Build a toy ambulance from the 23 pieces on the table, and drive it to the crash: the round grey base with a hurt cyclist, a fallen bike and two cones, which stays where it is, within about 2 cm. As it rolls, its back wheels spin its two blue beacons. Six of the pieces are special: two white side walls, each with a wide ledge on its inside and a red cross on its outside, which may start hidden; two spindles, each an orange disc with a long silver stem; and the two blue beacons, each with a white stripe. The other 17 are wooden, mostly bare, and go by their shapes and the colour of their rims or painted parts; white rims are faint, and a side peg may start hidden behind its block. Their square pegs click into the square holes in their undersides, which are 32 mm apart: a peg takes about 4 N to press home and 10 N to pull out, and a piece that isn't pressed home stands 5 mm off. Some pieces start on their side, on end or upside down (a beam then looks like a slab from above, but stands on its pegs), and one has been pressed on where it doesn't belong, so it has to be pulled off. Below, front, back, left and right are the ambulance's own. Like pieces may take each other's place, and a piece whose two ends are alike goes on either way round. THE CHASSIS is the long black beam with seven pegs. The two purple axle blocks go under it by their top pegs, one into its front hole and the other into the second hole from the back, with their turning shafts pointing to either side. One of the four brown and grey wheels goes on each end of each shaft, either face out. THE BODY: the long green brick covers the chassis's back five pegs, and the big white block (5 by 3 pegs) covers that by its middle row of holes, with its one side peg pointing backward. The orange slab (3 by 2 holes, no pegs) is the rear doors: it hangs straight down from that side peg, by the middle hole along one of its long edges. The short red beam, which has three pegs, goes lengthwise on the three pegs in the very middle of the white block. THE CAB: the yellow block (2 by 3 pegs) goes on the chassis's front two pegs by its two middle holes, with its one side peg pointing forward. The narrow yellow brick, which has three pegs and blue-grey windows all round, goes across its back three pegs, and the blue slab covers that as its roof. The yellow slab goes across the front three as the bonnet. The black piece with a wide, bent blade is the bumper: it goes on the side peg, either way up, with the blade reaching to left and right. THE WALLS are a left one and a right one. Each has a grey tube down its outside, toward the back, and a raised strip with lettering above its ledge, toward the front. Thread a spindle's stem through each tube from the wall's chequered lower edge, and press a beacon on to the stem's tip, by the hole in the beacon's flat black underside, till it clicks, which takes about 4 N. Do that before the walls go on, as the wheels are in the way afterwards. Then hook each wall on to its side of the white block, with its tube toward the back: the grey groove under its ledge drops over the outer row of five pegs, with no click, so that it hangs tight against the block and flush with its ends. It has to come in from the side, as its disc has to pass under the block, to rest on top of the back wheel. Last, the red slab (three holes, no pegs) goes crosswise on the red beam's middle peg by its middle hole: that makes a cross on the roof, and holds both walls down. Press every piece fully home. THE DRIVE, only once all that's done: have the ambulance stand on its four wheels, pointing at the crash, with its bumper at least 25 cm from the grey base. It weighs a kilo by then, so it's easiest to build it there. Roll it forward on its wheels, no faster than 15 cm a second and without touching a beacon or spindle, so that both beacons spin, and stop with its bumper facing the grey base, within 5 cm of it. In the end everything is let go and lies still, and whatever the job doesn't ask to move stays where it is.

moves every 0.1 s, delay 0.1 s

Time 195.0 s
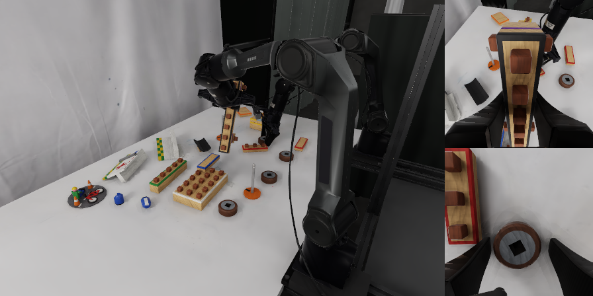C528 R546626495475597499495500600069 L511571449527564572594500465031

R498500495
R498500496
R499500498
hold
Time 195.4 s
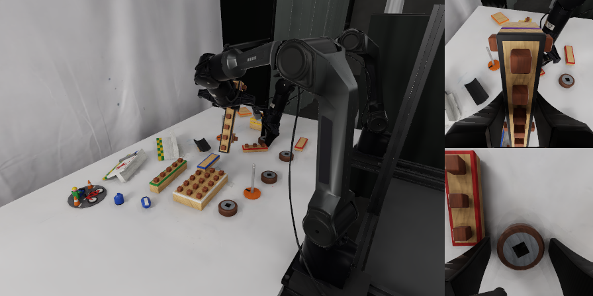C528 R546626494474597498495501600069 L511571449527564572594500465031

hold
R500500500500500500460
R500500500500500500460
R500500500500500500460
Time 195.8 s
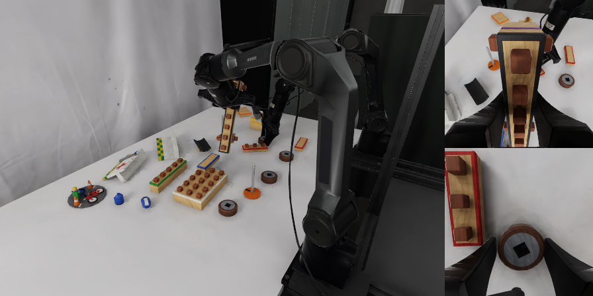C528 R545626494474597498495501600051 L511571449527564572594500465031

R500500500500500500460
R500500500500500500460
R500500500500500500460
hold
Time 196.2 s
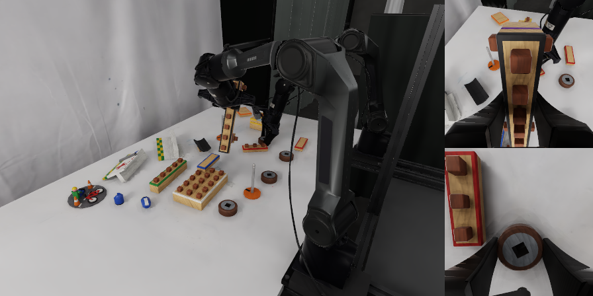C528 R545626494474597498495501600051 L511571449527564572594500465031

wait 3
R501488499 L494509498497498507490
R501476499 L488519496494497514490
R504466490499496502490 L484525494492497519490
R505459482499492504490 L482527492491498521490
R503466483499492505490 L486520493493499517490
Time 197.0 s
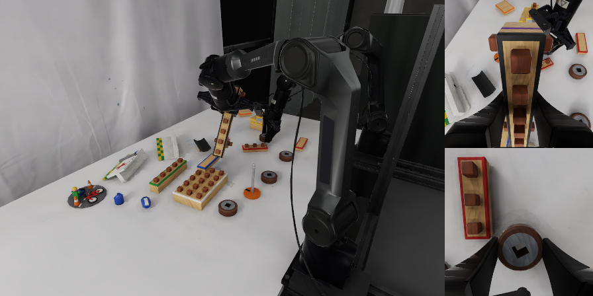C528 R546620492473596497493502600051 L508576448516570569594511467031

R506470477499490506490 L487517494494500517490
R510473471498488507490 L487516494494501518490
R510476472498488506490 L488513495495501516490
R510475469497487507490 L487512496496502518490
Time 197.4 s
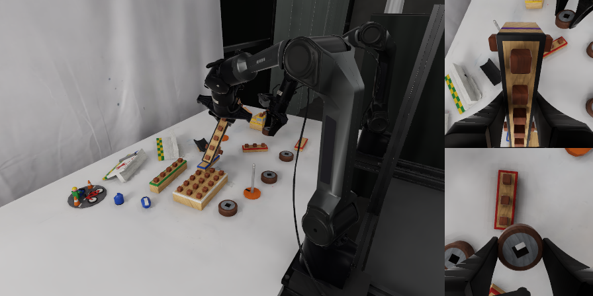C528 R548610484466594492480502598051 L505582445502577563590526465031

R510473467497486508490 L488511496497503519490
R509476471498488507490 L489509497497503517490
R510475469498487507490 L490508497497503518490
R511474467497486508490 L490508498498504519490
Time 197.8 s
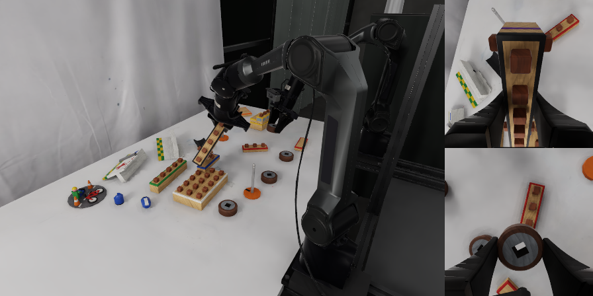C528 R550604476461591485468501595051 L503586444492579561584538461031

R510476471497488507490 L491506499498504517490
R510475469497487507490 L492505500499505518490
R511473467497486508490 L493504500499506519490
R510476471498488507490 L494503501500506518490
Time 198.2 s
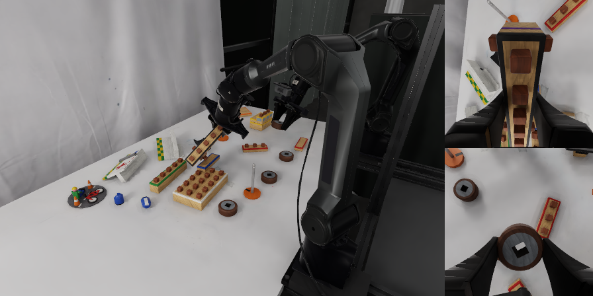C528 R553596466455586477454500589051 L502589444481577560573552456031

R511475469497487508490 L495502502500507518490
R511474467497486508490 L497502503501508519490
R510477470498488507490 L497500503501507517490
R506492470498490505490 L500500504501508519490
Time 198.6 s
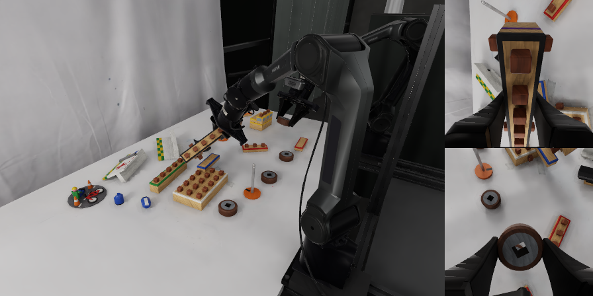C528 R555588456451581469442497582051 L502591444473574562559564451031

R502507471498492504490 L502499505501509521490
R500508480499495503490 L507499508503512522490
R498503491499498503490 L512498510505515521490
R498499498 L516496512506517519490
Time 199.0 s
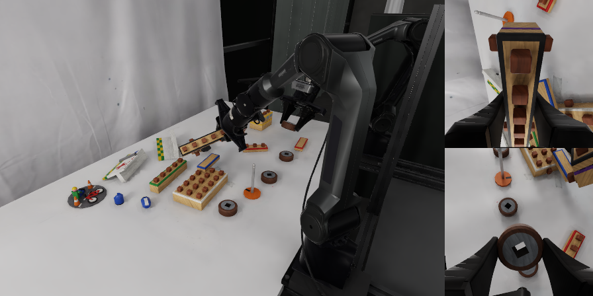C528 R556590449452580464436496577051 L505593445466567566539574445031

L519495512507520518490
L525495513508521516490
L531496514508522515490
L535496513509522513490
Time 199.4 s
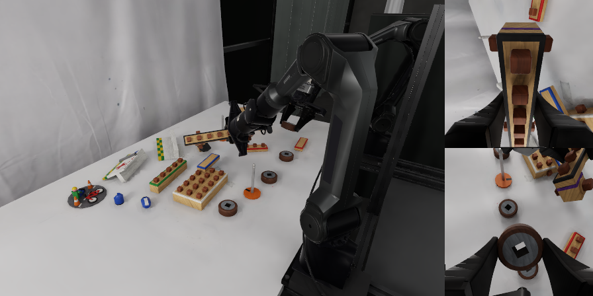C528 R556590448451579463436496577051 L511593447470557576514582444031

L538497513508523513490
L541499510508522510490
L540501508507521508490
L535503506505518506490
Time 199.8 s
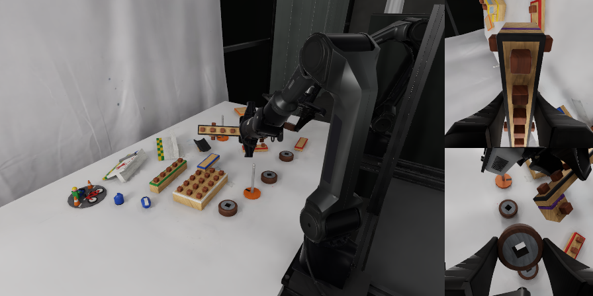C528 R556590448451579463436496577051 L523593449482548586492586450031

L530505504504515504490
L525506503503512502490
L521506502502510501490
L518506501502508501490
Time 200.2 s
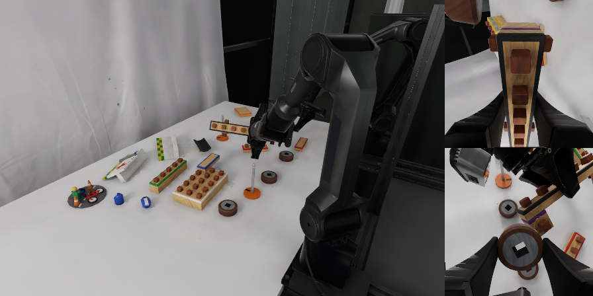C528 R556590448451579463436496577051 L530593449492545589484588454031

L516506501501507500490
L514506501501507500490
L514505502501507500490
L514505501501507500490
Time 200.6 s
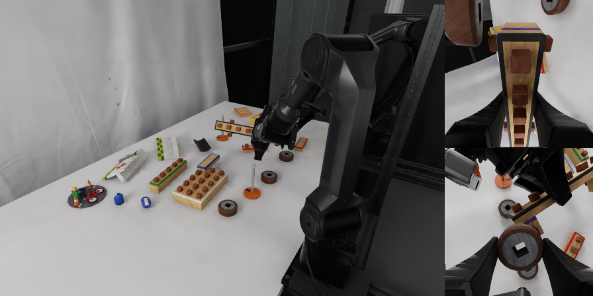C528 R556590449451579463436496577051 L534594449496544590480588456031

L513505501501506499490
L510505501501504499490
L507504502501503499490
L505504502
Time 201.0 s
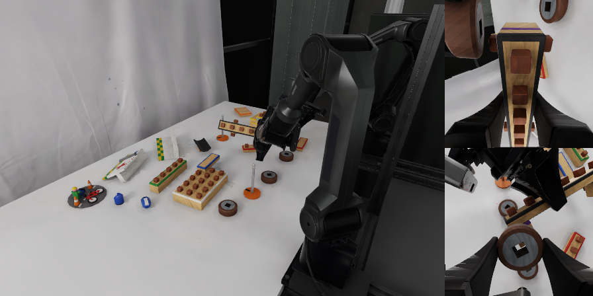C528 R556590449451579463436496577051 L536595449499543590479588457031

L504503502
L504503501
L504503501
L503503501
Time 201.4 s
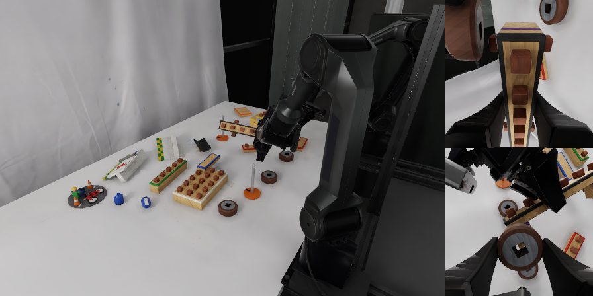C528 R556590449451579463436496577051 L536595449500543590479588458031

L503502501
L502501500
hold
hold
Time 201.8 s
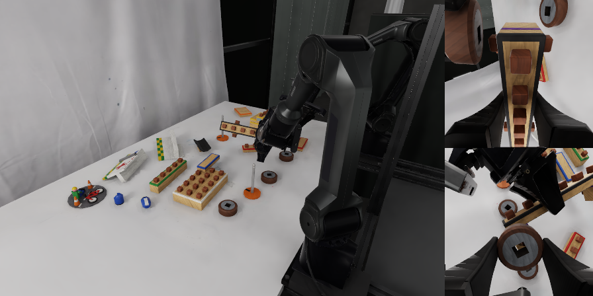C528 R556590449451579463436496577051 L537595449501543590479588458031

hold
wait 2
R497503500
R495505500
R495507500
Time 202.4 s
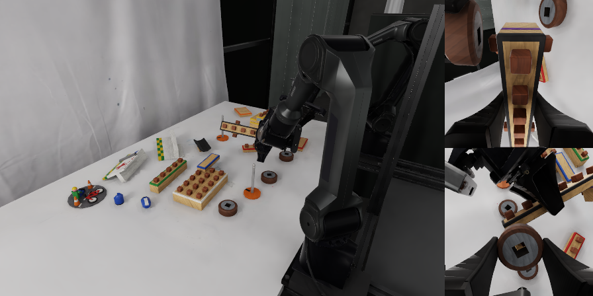C528 R556591448451579463436496577051 L537596449501543590479588458031

R496507499
R497507498
R498508497
R498510500
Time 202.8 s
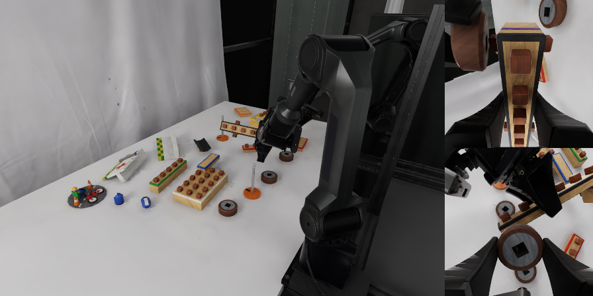C528 R554591449450578464437496578051 L537596449501543590479588458031

R497511503
R497511506
R497510508 L499497502
R497509508 L500496502
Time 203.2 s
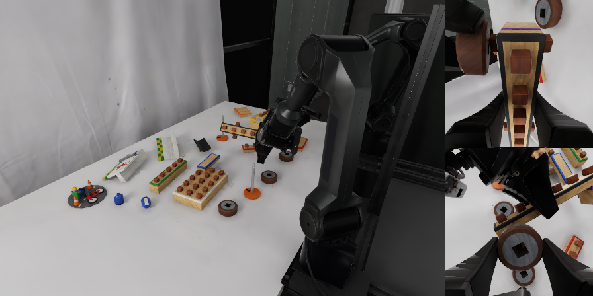C528 R553593450450578463436496577051 L537597449501544590478588457031

R498507505 L500495502
R499506503 L500494503
R500505502495497496490 L500494503
R501505501490495494490 L500495503
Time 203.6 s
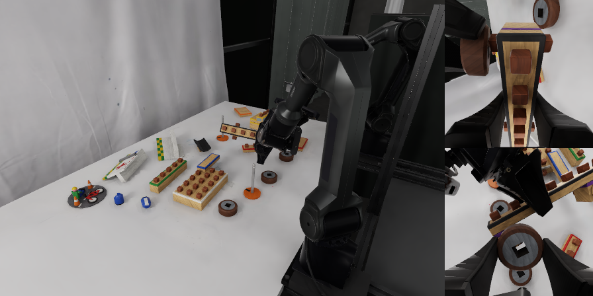C528 R552593451450578463437496577051 L537597448501545589478587456031

R502504499486493492490 L500495503
R503503497484492492490 L500495502
R504502495489493494490 L500496502
R505502493494495496490 L500497501
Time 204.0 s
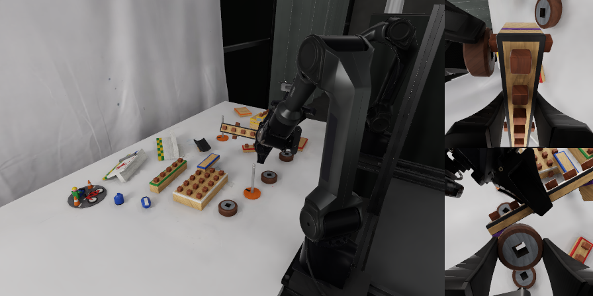C528 R551594452457574449433512573051 L537597449501544590479588457031

R506502492497497497490 L500498501
R506502491498498498490
R506502491498498498490 L500498501
R506502492498498497490 L500498501
R506502492498498497490
R506502492498498498490
R506502493498498498490
R505502493499498498490
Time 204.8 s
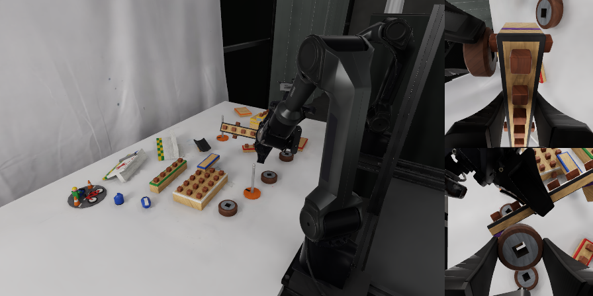C528 R552593452458574448433513573051 L537597449501544590479588457031

R505502494
R504502496
R504502498
R503502498
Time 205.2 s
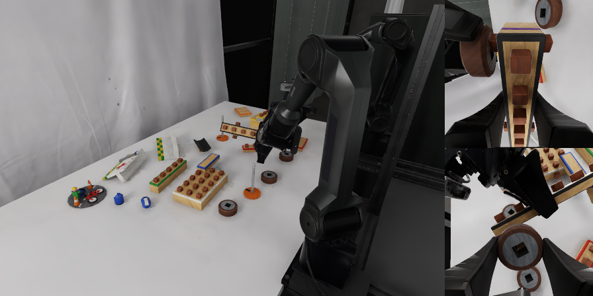C528 R552593450459574447432514572051 L537597449501544590478588457031

R502502499
R502501499 L499498500
R502501499 L499498500
R505498499504502502490 L499498500
R508494499509504504490
R508491500513506506490
